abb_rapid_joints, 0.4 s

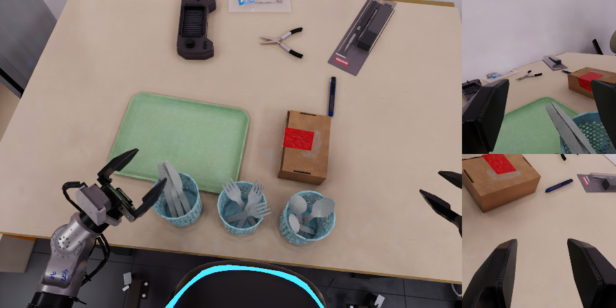R joints -2 -78 -25 17 39 7 70, 288 -312 171, 66 54 -52, 73 -64 26, 42. L joints 15 49 12 -19 -48 -20 -33, 257 180 173, 77 -61 17, -59 -79 -15, 70. Camera 96 15 669, 38 5 -92, 12 -99 0
T_ROB_R: MoveAbsJ [-2.1,-77.9,-24.9,17.2,38.5,7.0,70.4], vmax, fine, tool0;
T_ROB_R: g_MoveTo 42.2;
T_ROB_L: MoveAbsJ [14.6,48.6,11.9,-18.8,-48.0,-19.7,-32.8], vmax, fine, tool0;
T_ROB_L: g_MoveTo 69.5;

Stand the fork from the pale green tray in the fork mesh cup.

T_ROB_R: g_MoveTo 42.7;
T_ROB_L: MoveAbsJ [13.9,51.1,18.2,-8.8,-53.1,-19.6,-36.6], vmax, fine, tool0;
T_ROB_L: g_MoveTo 69.8;
